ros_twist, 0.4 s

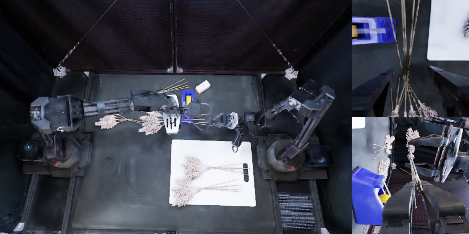R 130 -139 125, -4 100 4, -17 -4 98, 4. L 123 -9 120, 2 -24 -97, -100 -5 -1, 51. Camera -168 -18 971, 34 1 -94, 2 -100 0

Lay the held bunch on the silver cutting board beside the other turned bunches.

right_twist: {linear: {x: -0.002, y: 0.001, z: 0.003}, angular: {x: 0.01, y: 0.00, z: 0.01}}
right_gripper: {position: 0.000}
left_twist: {linear: {x: 0.000, y: 0.000, z: 0.000}, angular: {x: 0.00, y: 0.00, z: 0.00}}
left_gripper: {position: 0.046}
